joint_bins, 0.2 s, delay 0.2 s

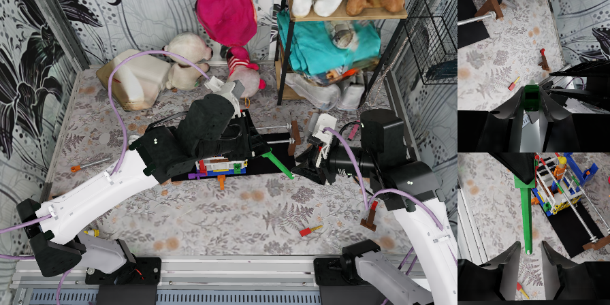R joints 17 50 64 -50 -44 -28, 181 -139 300, 36 83 -42, 92 -38 3, 25. L joints -57 81 88 -36 -1 -51, 211 -60 329, 51 -70 -50, -32 -69 65, 16. Camera -157 -10 963, 49 3 -87, 1 -100 -3

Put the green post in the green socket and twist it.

128 128 128 128 128 127 73 128 128 128 128 128 128 0
